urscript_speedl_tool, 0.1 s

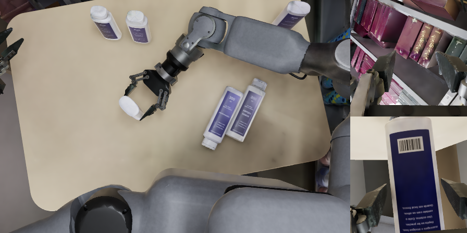R -114 938 90, -67 34 -66, 70 0 -72, 73. L -377 787 247, 68 8 72, -69 40 61, 52. Camera 1045, 0 100 7, 100 0 0

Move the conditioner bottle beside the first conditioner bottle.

speedl(in_tool([0.001, -0.008, -0.014, 0.00, 0.00, 0.00]), a=5) # right
rq_move(44) # right
speedl(in_tool([0.000, 0.000, 0.000, 0.00, 0.00, 0.00]), a=5) # left
rq_move(96) # left
